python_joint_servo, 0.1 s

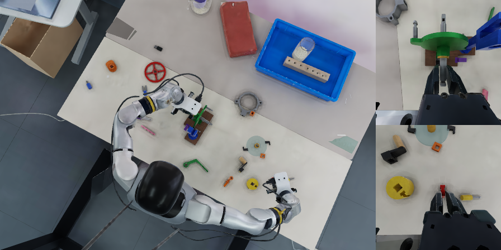R joints -25 -82 73 51 70 -23 59, 212 -381 20, 42 34 -84, 62 -78 0, 7. L joints -82 42 -79 26 -34 19 -64, 327 40 80, -5 -48 -88, -99 13 -2, 12. Camera 49 -72 1468, 16 7 -98, 40 -91 0
right.servo_j([-0.445, -1.435, 1.267, 0.898, 1.230, -0.394, 1.023])
right.gripper.move(0.007)
left.servo_j([-1.432, 0.733, -1.376, 0.454, -0.597, 0.333, -1.113])
left.gripper.move(0.012)

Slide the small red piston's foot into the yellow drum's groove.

right.servo_j([-0.449, -1.426, 1.268, 0.915, 1.227, -0.401, 1.035])
right.gripper.move(0.022)
left.gripper.move(0.000)
